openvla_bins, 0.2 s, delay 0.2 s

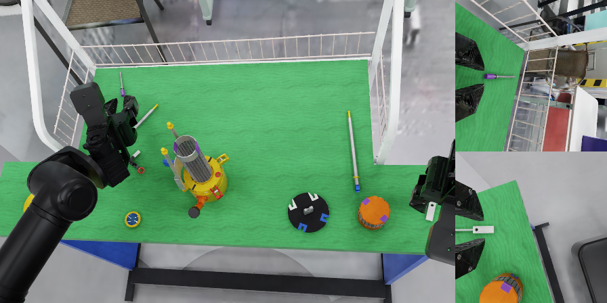R 367 104 778, 22 40 89, -91 -25 33, 27. L -245 -117 1008, -10 -54 84, 96 -27 -6, 21. Camera 874, -16 -39 -91

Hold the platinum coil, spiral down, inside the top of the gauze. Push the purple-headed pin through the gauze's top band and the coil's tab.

130 129 132 128 128 128 70 127 125 132 128 128 128 60
